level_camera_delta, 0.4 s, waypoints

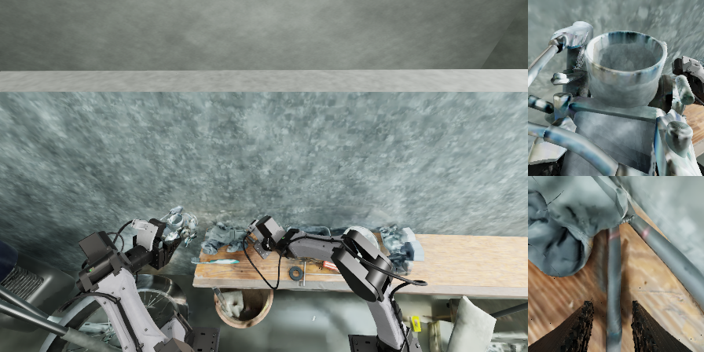R -40 853 422, -45 81 38, 65 0 76, 31. L -297 620 329, 42 49 76, 89 -4 -46, 54. Camera 869, -2 73 69, 100 2 0

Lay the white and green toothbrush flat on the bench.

R499498503501499500501 L500500500500500500460
